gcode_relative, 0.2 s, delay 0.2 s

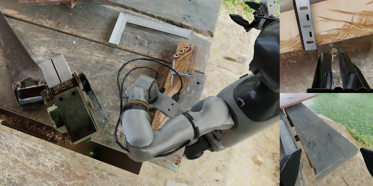R 302 -210 145, 92 26 -29, 26 -96 -2, 82. L 127 214 60, -18 -13 -97, -54 84 -1, 11. Camera -51 355 828, 31 -15 -94, -44 -90 0

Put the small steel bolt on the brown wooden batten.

T2 G91 G1 X-3.4 Y0.1 Z-6.2 A0.3 B-0.1 C-0.4 S0.0
